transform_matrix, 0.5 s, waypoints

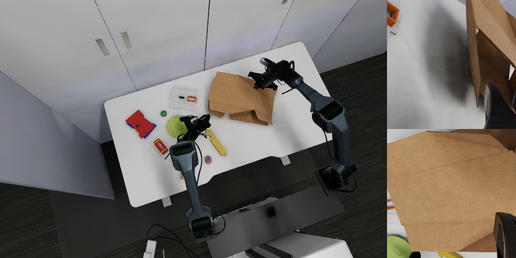R 495 -146 219, 18 19 -96, -65 -72 -26, 0. L 461 111 94, 56 -76 -33, -33 -57 75, 17. Camera 48 321 1455, 26 -9 -96, -32 -95 0
right matrix: 0.741 -0.646 0.183 0.495 -0.671 -0.717 0.188 -0.146 0.010 -0.262 -0.965 0.219; gripper: 0.000
left matrix: 0.760 -0.333 0.558 0.461 0.307 -0.574 -0.759 0.111 0.573 0.748 -0.334 0.094; gripper: 0.017

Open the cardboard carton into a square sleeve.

left matrix: 0.754 -0.292 0.589 0.465 0.387 -0.527 -0.757 0.119 0.531 0.798 -0.284 0.079; gripper: 0.018
